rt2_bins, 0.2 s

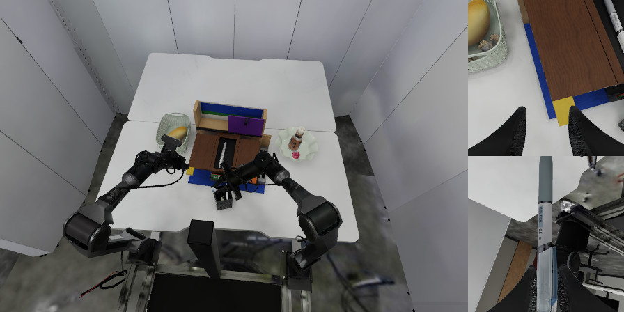R 199 33 239, -25 76 -60, -82 -50 -28, 14. L 317 202 222, 54 -17 -82, -31 -95 0, 32. Camera -158 -44 1065, 52 3 -85, 9 -100 3

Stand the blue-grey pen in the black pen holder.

0 135 126 102 127 129 128 255 128 128 128 128 128 128 170
